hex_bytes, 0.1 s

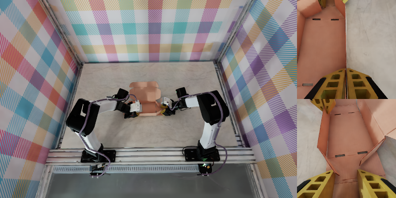R 82 948 463, -80 60 3, 7 5 100, 33. L -85 932 425, 64 77 0, 2 -2 -100, 1. Camera 963, -1 86 50, 100 1 0

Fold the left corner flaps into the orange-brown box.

81D80F82F81C8407F8A4B800800800800800800FFF
